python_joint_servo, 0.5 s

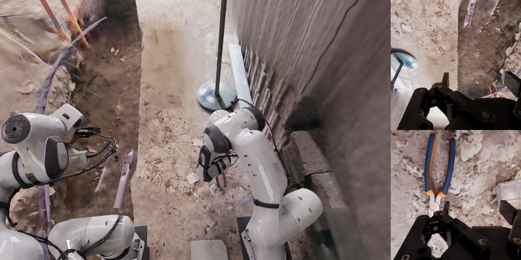R joints 25 56 -1 -128 -6 184 14, 408 -113 82, 0 0 -100, -25 97 1, 82. L joints 1 -64 11 -161 6 127 2, 347 364 679, 48 -1 -88, -2 100 -2, 88. Camera -132 -28 1419, 53 -2 -85, -8 -100 -3
right.servo_j([0.435, 0.984, -0.014, -2.232, -0.100, 3.215, 0.240])
right.gripper.move(0.082)
left.servo_j([0.012, -1.112, 0.188, -2.818, 0.105, 2.210, 0.035])
left.gripper.move(0.088)

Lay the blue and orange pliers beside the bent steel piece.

right.servo_j([0.341, 0.983, -0.016, -2.270, -0.085, 3.251, 0.245])
right.gripper.move(0.088)
